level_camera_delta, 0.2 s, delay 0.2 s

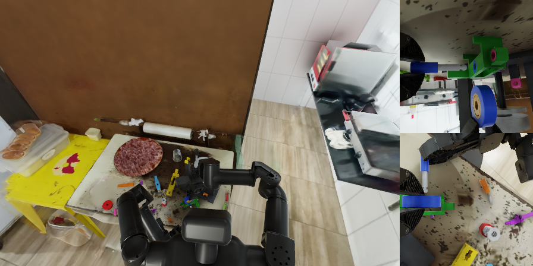R -39 1080 490, -26 96 -13, -39 2 92, 18. L -14 1170 393, 70 24 67, 24 -97 10, 16. Camera 1207, 1 73 68, 100 -2 0

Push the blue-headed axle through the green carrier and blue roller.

R498503505502499499482 L500500500500500500484
